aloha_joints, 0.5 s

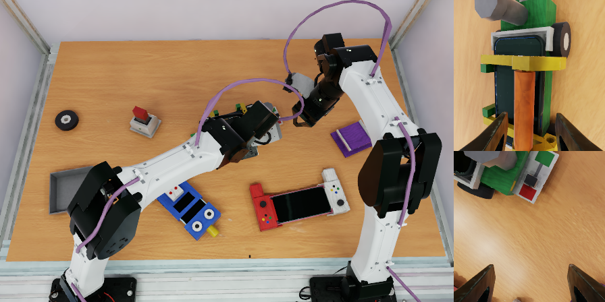R joints 7 123 111 -74 -12 -37, 425 -213 112, 4 22 -98, 71 -69 -13, 55. L joints -50 121 98 -38 -21 32, 379 -48 108, 57 -11 -82, -81 -27 -52, 37. Camera 0 -3 863, 40 -1 -92, -1 -100 1
[-0.878, 2.119, 1.706, -0.658, -0.371, 0.551, 0.40, 0.119, 2.154, 1.937, -1.284, -0.217, -0.648, 0.60]

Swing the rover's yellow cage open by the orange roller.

[-0.884, 2.129, 1.724, -0.670, -0.432, 0.564, 0.40, 0.039, 2.199, 2.005, -1.547, -0.035, -0.432, 0.54]
